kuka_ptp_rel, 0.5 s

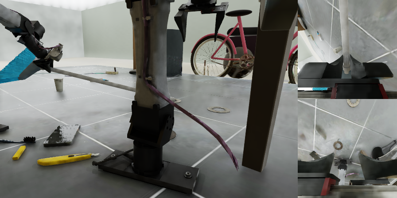R joints -11 86 110 -88 -4 -9, 273 -358 302, 44 -1 -90, -2 -100 0, 87. L joints 16 87 68 -34 18 97, 400 402 164, 63 -15 -76, -78 -9 -62, 21. Camera -363 -467 263, 89 38 -24, 39 -92 0

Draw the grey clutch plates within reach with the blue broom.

L: PTP_REL {A1 -7.96, A2 2.50, A3 2.34, A4 0.61, A5 -2.04, A6 -2.18}
L: GRIP(0.0)
